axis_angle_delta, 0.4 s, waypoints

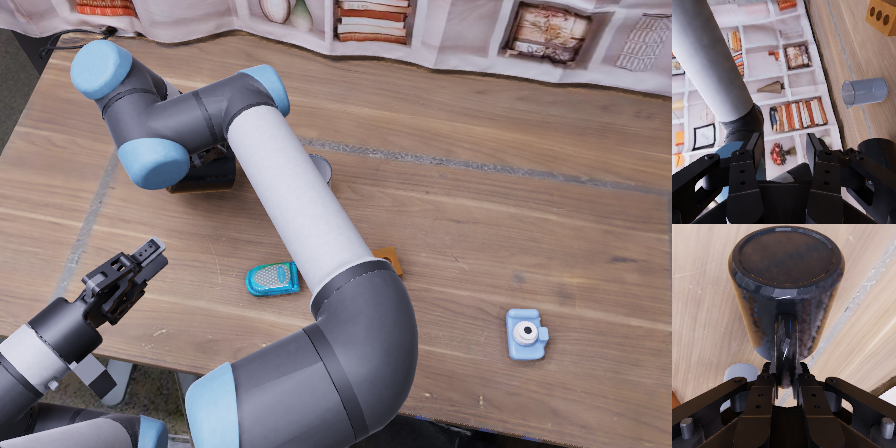R 644 280 142, 26 -29 -92, 90 42 13, 11. L 372 263 297, 86 -51 -9, 0 16 -99, 40. Camera 93 -21 1045, 44 8 -90, 17 -99 0

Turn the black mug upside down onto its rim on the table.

right position: -2.1 -0.9 0.9; rotation: 0.90 0.22 -0.37 27.8; gripper: 0.0
left gripper: 4.0
